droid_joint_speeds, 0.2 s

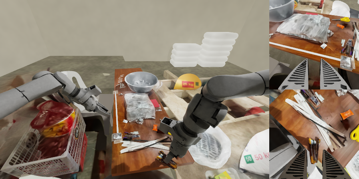R joints 59 -62 -127 -141 127 -51 -45, 304 -144 54, 10 11 -99, 76 -65 1, 50. L joints 6 64 45 -99 -27 43 -59, 564 203 85, 24 -52 -82, -91 -42 0, 39. Base. Camera 37 24 601, 84 -1 -54, -1 -100 0

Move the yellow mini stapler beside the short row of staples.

[-0.11, -0.03, -0.02, 0.02, -0.22, -0.01, 0.12, 0.61, 0.00, 0.00, 0.00, 0.00, 0.00, 0.00, 0.00, 0.66, 0.000, 0.000, 0.00]
